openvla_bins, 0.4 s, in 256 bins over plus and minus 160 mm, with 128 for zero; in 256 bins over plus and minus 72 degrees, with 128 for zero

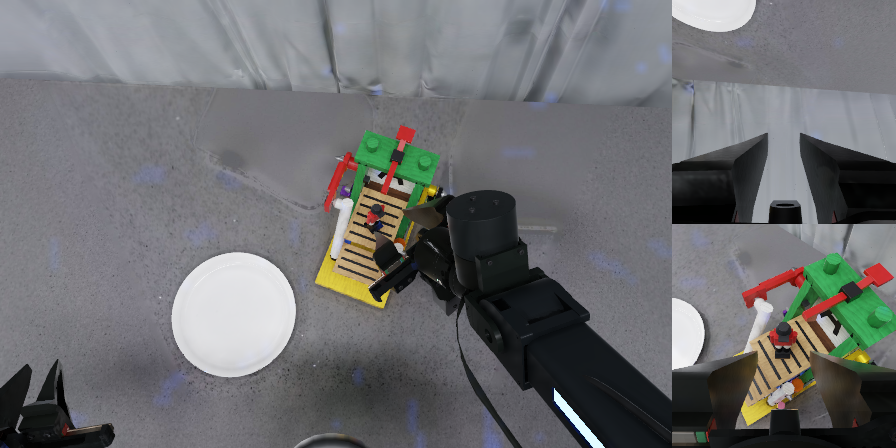R 75 2 625, -42 -31 85, 78 -60 17, 46. L -282 145 465, -13 -58 80, -99 14 -6, 27. Camera 768, 0 -31 -95

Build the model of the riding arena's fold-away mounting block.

160 132 98 149 149 97 146 128 128 128 128 128 128 82
